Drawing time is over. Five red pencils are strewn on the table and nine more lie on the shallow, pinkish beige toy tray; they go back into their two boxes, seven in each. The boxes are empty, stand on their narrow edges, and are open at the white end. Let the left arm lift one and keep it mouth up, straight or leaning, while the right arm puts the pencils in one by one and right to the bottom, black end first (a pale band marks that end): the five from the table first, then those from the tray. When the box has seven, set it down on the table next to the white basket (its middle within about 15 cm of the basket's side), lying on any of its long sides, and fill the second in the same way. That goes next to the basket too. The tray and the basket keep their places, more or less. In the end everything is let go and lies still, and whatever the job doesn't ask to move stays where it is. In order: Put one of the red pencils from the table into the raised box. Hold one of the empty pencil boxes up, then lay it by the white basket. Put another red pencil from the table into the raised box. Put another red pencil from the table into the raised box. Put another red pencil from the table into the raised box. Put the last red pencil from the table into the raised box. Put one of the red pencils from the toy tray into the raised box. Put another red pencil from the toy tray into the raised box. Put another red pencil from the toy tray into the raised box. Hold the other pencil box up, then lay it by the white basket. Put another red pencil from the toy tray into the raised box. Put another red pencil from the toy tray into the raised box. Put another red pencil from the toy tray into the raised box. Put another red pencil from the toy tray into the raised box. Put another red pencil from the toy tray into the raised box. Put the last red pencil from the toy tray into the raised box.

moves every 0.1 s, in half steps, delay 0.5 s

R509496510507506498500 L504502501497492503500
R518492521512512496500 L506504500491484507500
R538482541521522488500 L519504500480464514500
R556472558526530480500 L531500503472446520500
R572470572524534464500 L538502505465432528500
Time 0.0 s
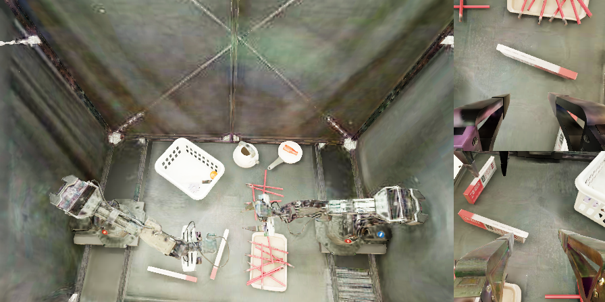C564 R515766307414550493490496599053 L478776283539592506493496600052

R581472578511540451500 L541504504459426532500
R582474578489540441500 L544508503457424536500
R580474579476538436500 L545512503457424538500
R574478577459534441500 L544514501458428540500
R568482567451526446500 L544518501457430544500
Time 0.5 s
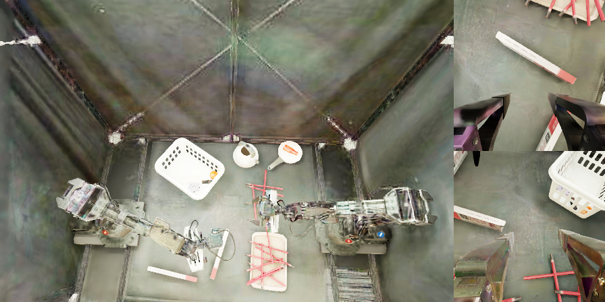C564 R523764317420558515503479598053 L479779282526596503472505596052

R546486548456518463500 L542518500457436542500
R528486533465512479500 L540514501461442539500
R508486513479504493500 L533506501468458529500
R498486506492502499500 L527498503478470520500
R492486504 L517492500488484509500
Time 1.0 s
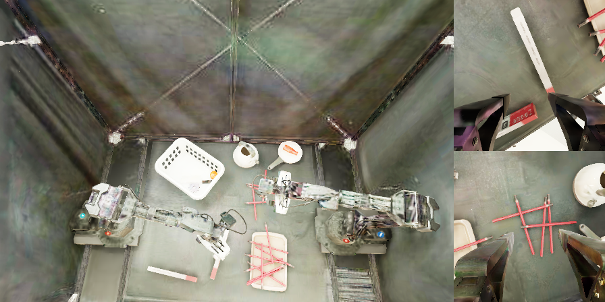C564 R542762334462590522518484597053 L486784282499598480422511562052

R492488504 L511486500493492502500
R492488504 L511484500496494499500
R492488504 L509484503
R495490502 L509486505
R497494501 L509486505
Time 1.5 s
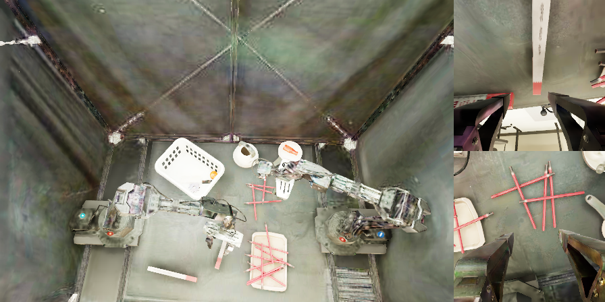C564 R549761339478597505524500597053 L492789281484589457405499532052

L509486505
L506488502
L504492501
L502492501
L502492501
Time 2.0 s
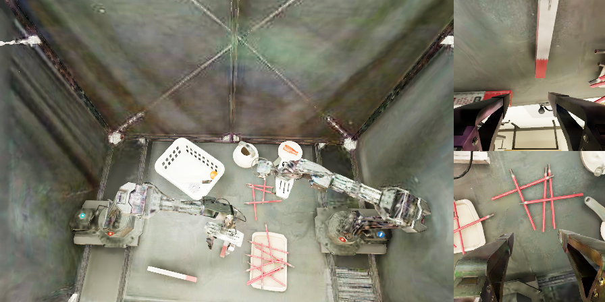C564 R548760339477597506524500597053 L492789281484588455405498530052

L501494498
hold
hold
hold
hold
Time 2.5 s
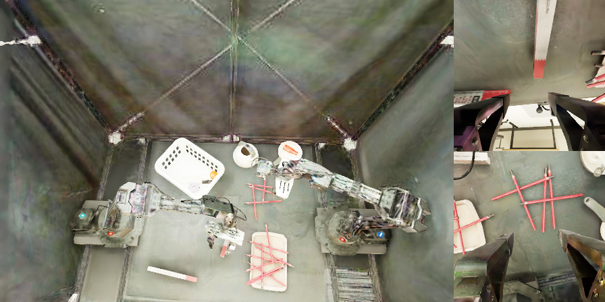C564 R548760339477597506524500597053 L493788282485588454404499529052

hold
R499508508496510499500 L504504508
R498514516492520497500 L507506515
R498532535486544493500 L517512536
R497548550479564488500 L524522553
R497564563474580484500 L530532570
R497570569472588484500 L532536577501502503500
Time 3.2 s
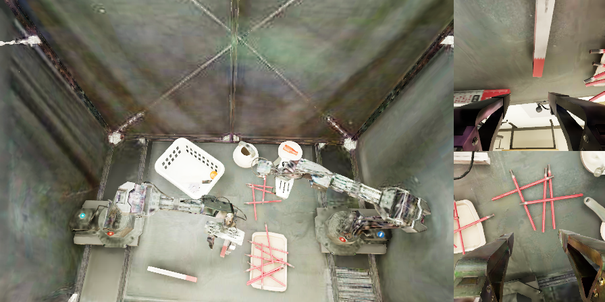C564 R548760340477597506524500597053 L493788282486588454404499529052

R498580571473592482500 L530544566
R497586573473592482500 L523550555
R499592570473586480500 L511562534
R499594568476582479500 L504568518
R499588551480562480500 L501570509
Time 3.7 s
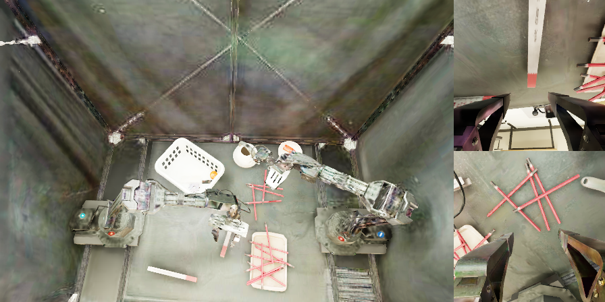C564 R547769349485599501563509577053 L499789290487588454404501528052

R501582534483544481500 L497568503
R501560515490522488500 L492558504499502502478
R502540505493510491500 L490548503499502502478
R501518503495504496500 L489534502499500504487
R502508501 L489524502
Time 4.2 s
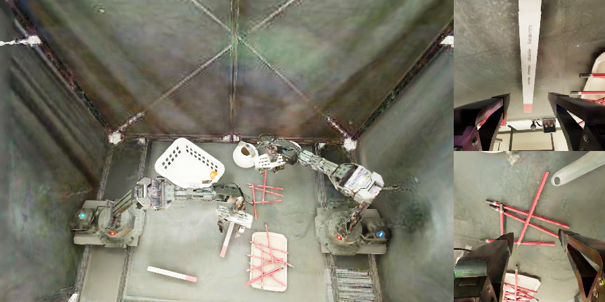C564 R546788364496599487598506517053 L503798299487588454404501528052

L489522502
L489520502
R504498501 L489520502
L489520502
L490514503
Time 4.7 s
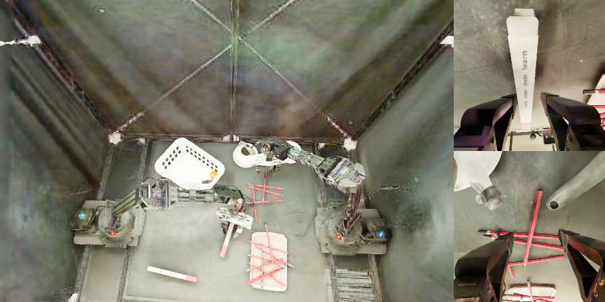C564 R546799367501598481600499503053 L504804299489588455404502529031

L493510502
L497504501
hold
hold
hold
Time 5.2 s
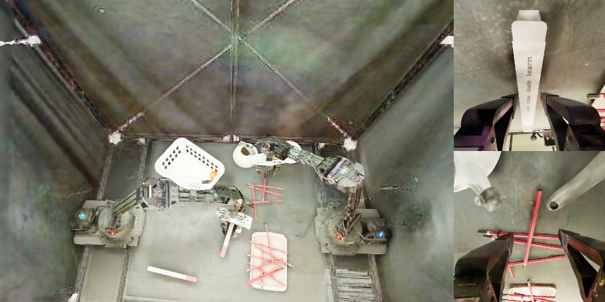C564 R546799367501598480600499503053 L503806299487588454404501528031

R500506500502500501475
R500512500500500500475
R503516499501500498486
R505520498
R505520498
R506522494
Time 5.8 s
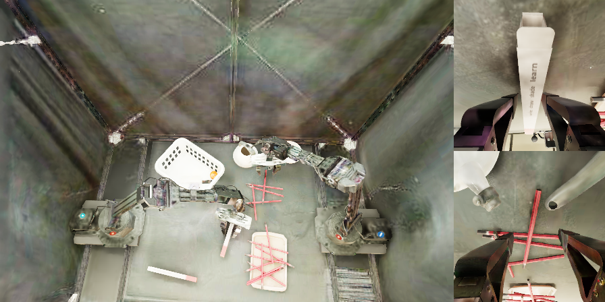C564 R546799367501598480600499502047 L503807299487588454404500529031

R506524494
R509524493496500499500
R509524493
R509524493
R509524493
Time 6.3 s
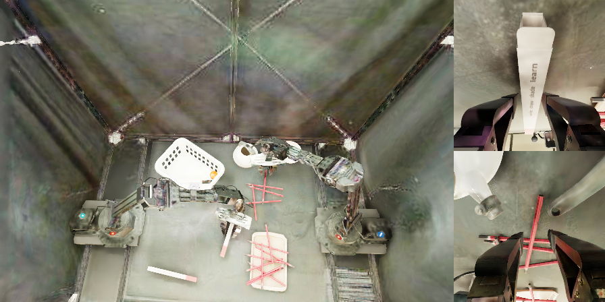C564 R546801368501598481600500502028 L503807299487588454404500529031

R507522492
R507524492
R507524492
R507524492
R510522491
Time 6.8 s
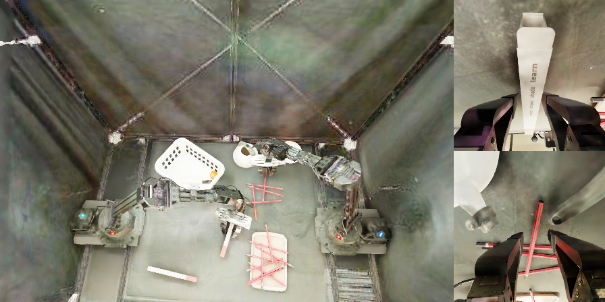C564 R546804368501598481600500500028 L503807299487588454404500529031

R510520491
R510518489
R513518488
R513518488499498497472
R500500500500500500472
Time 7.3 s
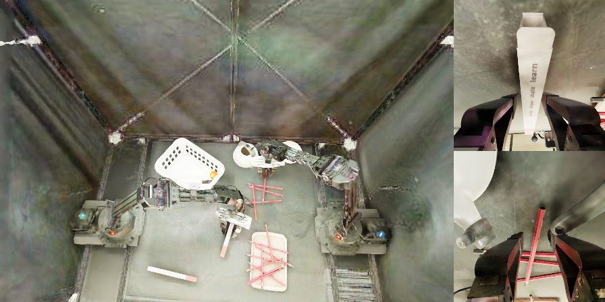C564 R546808368501598481600500500028 L503807299487588454404500529031

R500500500500500500486
R498500495
R497500497
hold
L498500499500500500475
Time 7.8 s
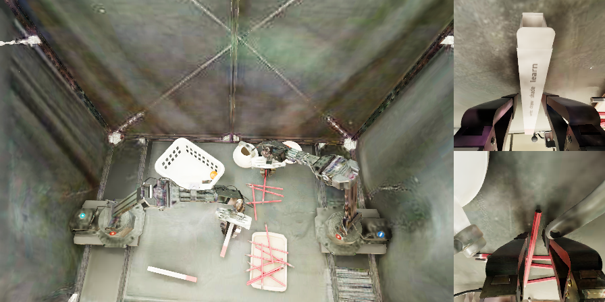C564 R547809368501598481600499500009 L503807299487588454404500529031

R499500496 L500500500500500500475
R499500496 L500500500500500500488
R499500496 L498500499500500500491
L500500500500500500491
L500500500500500500491
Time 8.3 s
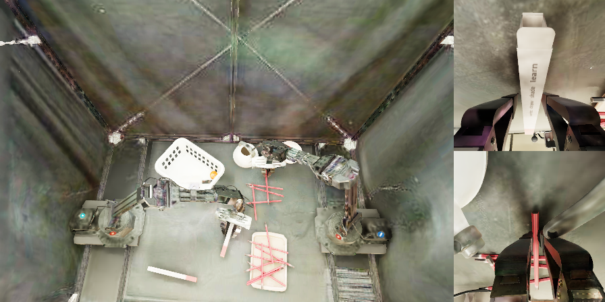C564 R547809368501598481600499500004 L503807299487588454404500529024

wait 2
L500488500
L500478500
L500450500501500496490
L504422501503500492490
R501488498 L508402501509502474490
R499476497 L508402501515504459490
R489446490505492504497 L508410501523508440490
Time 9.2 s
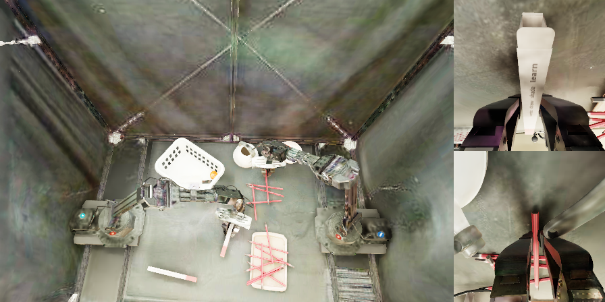C564 R547809368501598481600499500004 L502807299486588454404500529016

R476420483509484510497 L508420494528514427490
R455396465517470517497 L507426492535518421490
R441384451524458523497 L507426492538520418490
R429380438530448530497 L506428494542522419490
R422380434531444532497 L506430496543522422490
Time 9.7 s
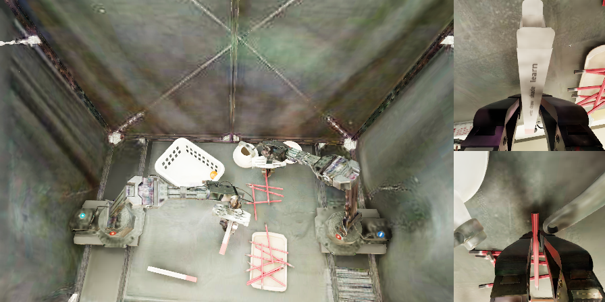C564 R547807368501598481600500501004 L503793301500591459406513530016

R420382433532446535497 L506436496546522425490
R420382431531446537497 L506440496548522426490
R418380432531448537497 L504460495552522432490
R415374436533450537497 L504476495554522437490
R408374435533450539497 L503498492559522442490
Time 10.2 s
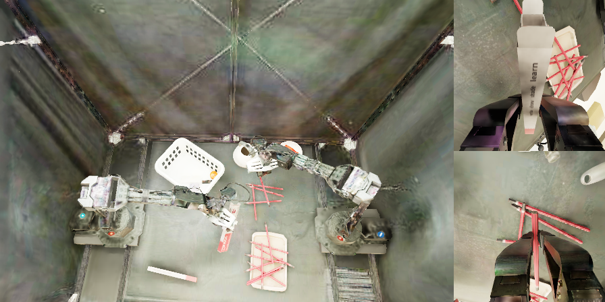C564 R535783358488599495595513529004 L504778302549585481431552551016

R407374433531450539497 L502510494559518447490
R404378430531452537497 L502522494561516449490
R403378427531452537497 L500526494562516452490
R402378425531454539497 L500526489559514455490
R402382425529456538497 L498524489553512459490
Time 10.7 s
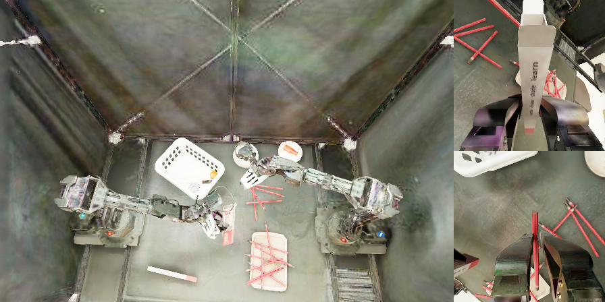C564 R518758342461592507569524568004 L505769303585553496472551581016

R400388424530460536497 L498518489539508469490
R400392424530462536497 L496514488527506478490
R410412425526468535498 L498510489515504488490
R420430431521474531498 L496512488506504496490
R444468442514484520498 L498510489
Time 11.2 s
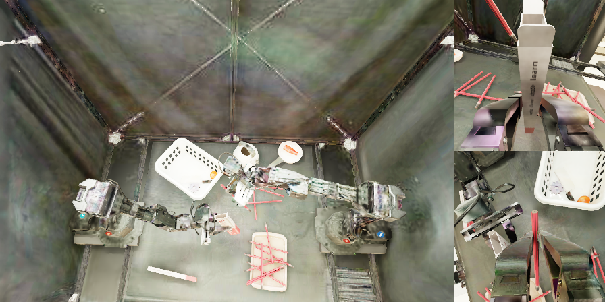C564 R498733325435576506531519593004 L506772305598517503494515599016

R460498452510490514498 L497508490
R476516466506496508498 L497510490
R484526479 L497510490
R490522492 L497508490
R492514499 L498504493
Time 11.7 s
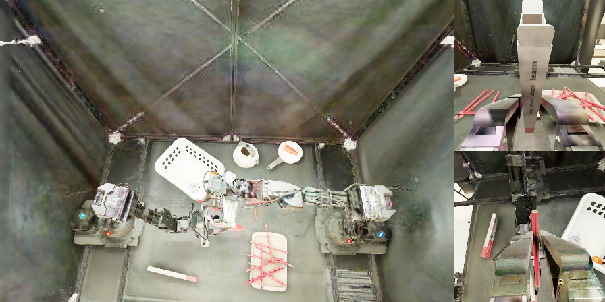C564 R480714309418558500503504600004 L506773305600504503497500600016

R493510502 L497502497
R493508502
R493508502
R493506502
R494506500
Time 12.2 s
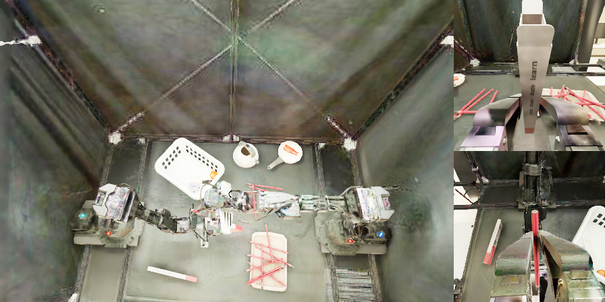C564 R477715302416553499499500600004 L506774304600504502498499600016

R496504501
hold
hold
hold
hold
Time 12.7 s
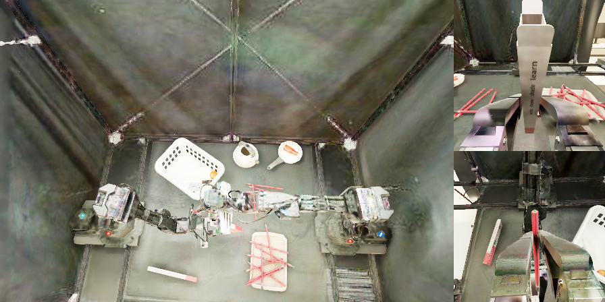C564 R477716302416554499500501600004 L506774303600504502498499600016

R498498499
R495498502
R492502499497500501498
R492500499496502501498
R491500501
R491498501
R491502501497502501498
R495502502
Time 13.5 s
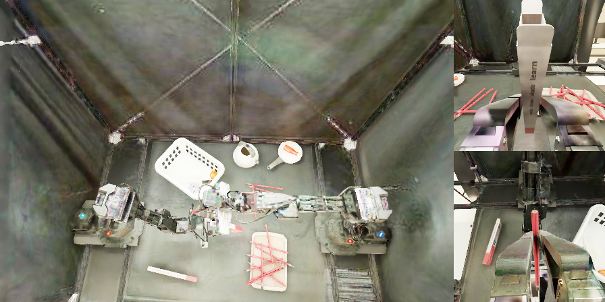C564 R476717302416554499500501600004 L506774303600504502498499600016

R497506501
R504512501
R510524501
R516530502
R521526501
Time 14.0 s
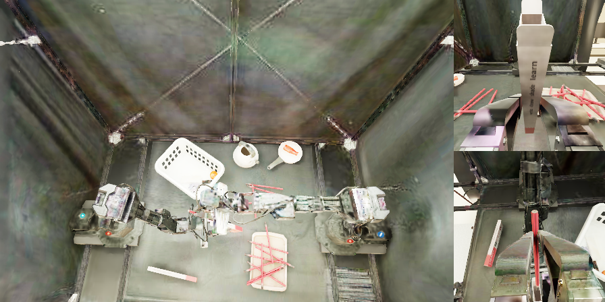C564 R474718302416554499501503600004 L506774303600504502498499600016

R529536502
R533550501
R538570501
R542582502
R542586502502498501498
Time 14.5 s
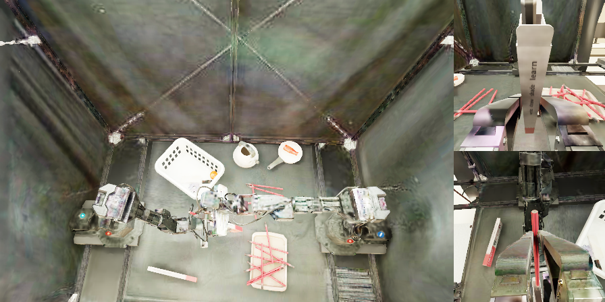C564 R475724302416554499501504600004 L506774303600504502498499600016

R540586501
R533568501
R525546502
R516520503499500502528
R509508503500500500528
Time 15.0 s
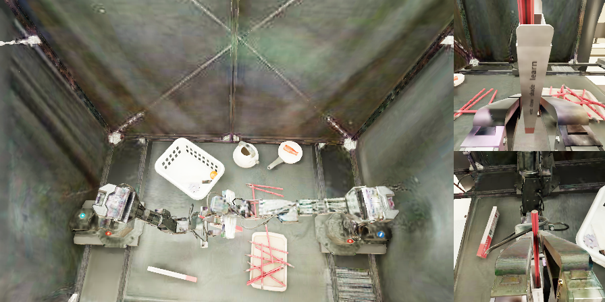C564 R481739302416554499501504600004 L506774303600504502498499600016

R508498503500500500519
R506496502
R506496502
R506498502
R506500502
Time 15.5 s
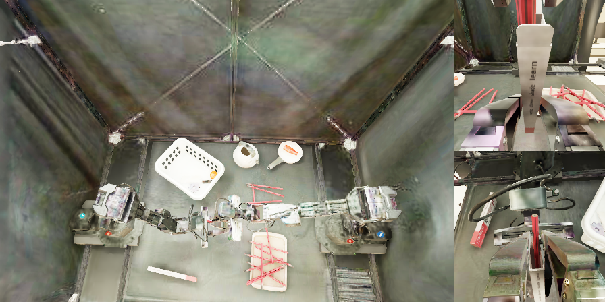C564 R486751302416554498500504600019 L506774303600504502498499600016

R503500503
hold
hold
hold
R508488503
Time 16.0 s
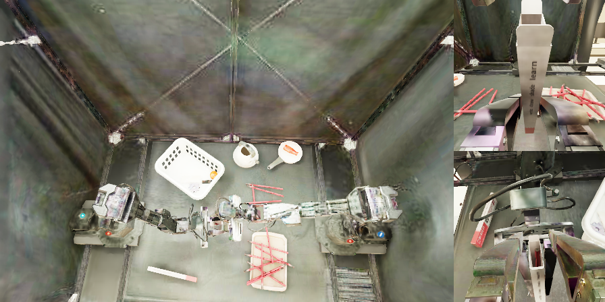C564 R486750302416554498500504600030 L506774303600504502498499600016

R515478501
R534464506494504500500
R548458509488508498500
R563476520471524492500
R573500528454536486500
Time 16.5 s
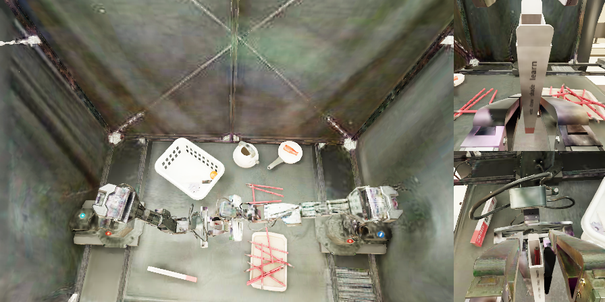C564 R487750302416554498500504600030 L506774303600504502498499600016

R579534541440548483508
R581554548431558480508
R582568549426566480508
R582568549426570480505
R582570549428572481506
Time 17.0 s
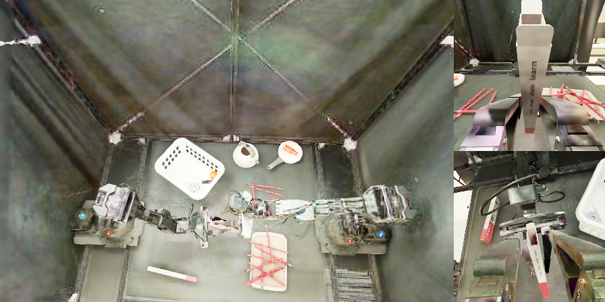C564 R497743304417556499510516598030 L506774303600504502498499600016

R582570549430574481500
R579572545432574482505
R578572543436574483500
R574574541438576482500
R573576541440576483500
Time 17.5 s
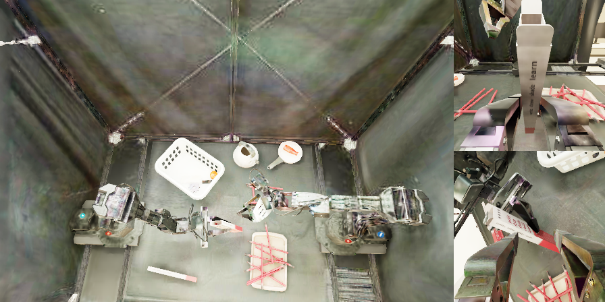C564 R515753314426567504556558560042 L506774303600504502498499600016

R573576539443578482500
R573576541443580482500
R574576537443582482500
R576576538443586482500
R573582534443586480505
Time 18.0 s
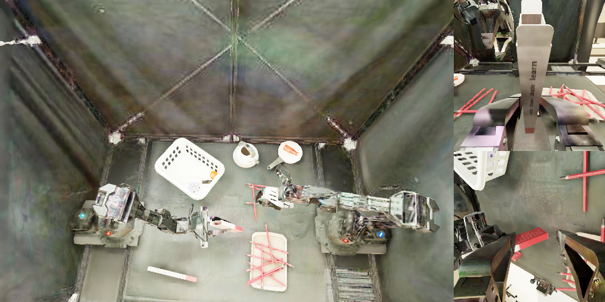C564 R532767325438578508576563484048 L506774303600504502498499600016

R569584533444584478505
R556584522453566477500
R544582514460550475500
R527568503471526479500
R516554497481512483500
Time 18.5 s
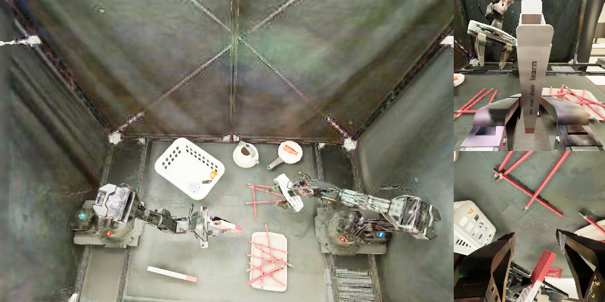C564 R548780334451587508546534418049 L506774303600504502498499600016

R505532498489504490500
R500516500494502494500
R501510498
R500510500
R500508500
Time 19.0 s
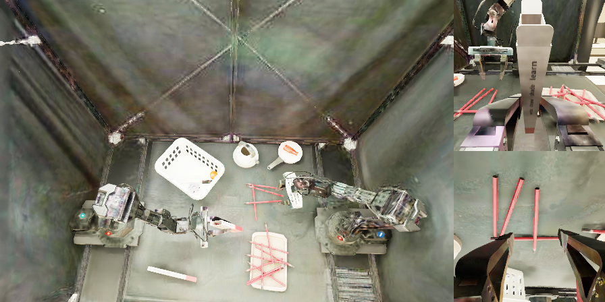C564 R558795339466594500511503401052 L506774303600504502498499600016

R501508498
R500506500
hold
hold
hold
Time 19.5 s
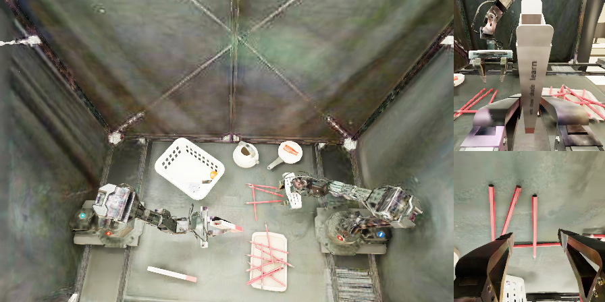C564 R558797339468595498509501400052 L506774303600504502498499600016

hold
R501506498500500500468
R503512497500500500468
R503512497500498500481
R506516496
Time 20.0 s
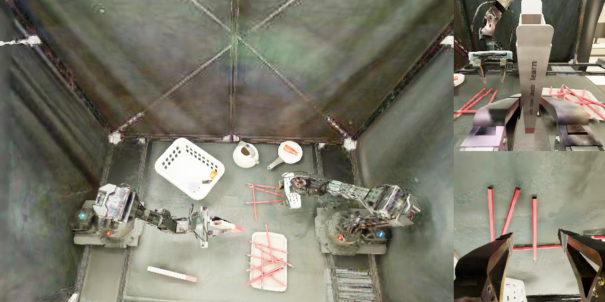C564 R558798339470595497509499400052 L506774303600504502498499600016

R509520493
R511518493
R511518493
R511520493
R509518493
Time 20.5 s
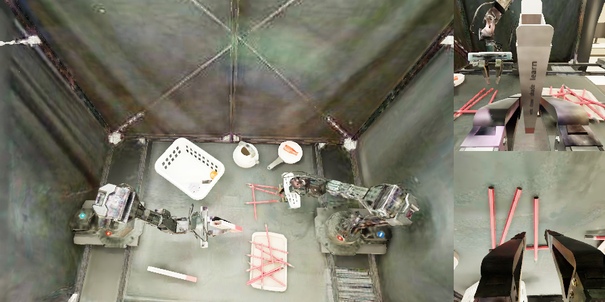C564 R557799339469595497509500400021 L506774303600504502498499600016

R509518493501500498500
R511520493
R510518491
R507518492
R507520492
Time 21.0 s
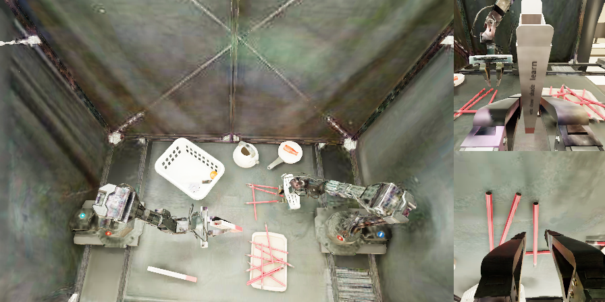C564 R558801339469595497509500400021 L506774303600504502498499600016

R508522490
R507522492
R508522490
R508520490
R510518489
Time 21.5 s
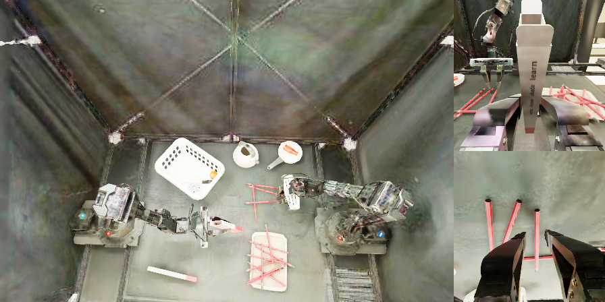C564 R558804339469595498508500400021 L506774303600504502498499600016

R510518489
R512516490
R513516488
R513514488
R500500500500500500500
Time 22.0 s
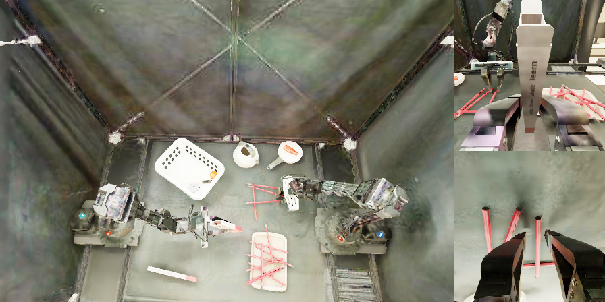C564 R558808339469595498508500400021 L506774303600504502498499600016

hold
hold
R503502497
R505506498500500500480
R506510494500500500480
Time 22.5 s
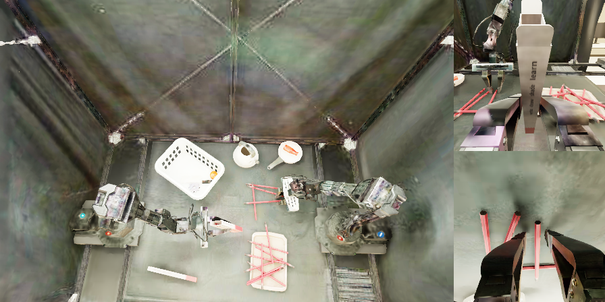C564 R558809339468595498508501400021 L506774303600504502498499600016

R508508494500498500492
R510508495
R508508494
R509508493
R510506495
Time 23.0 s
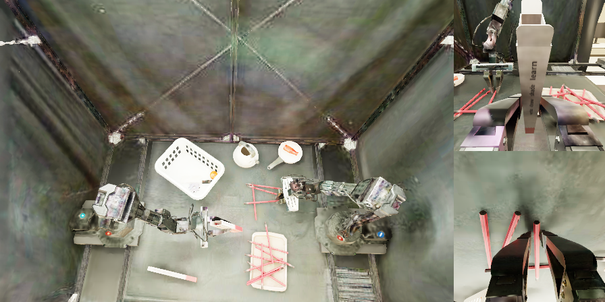C564 R558809339468595498508500400006 L506774303600504502498499600016

R511508493
R511508493
R510506495
R510496495
R509484493
R499456491504486501498
R485432488511470504498
R460414486522442510498
R443404480529422513498
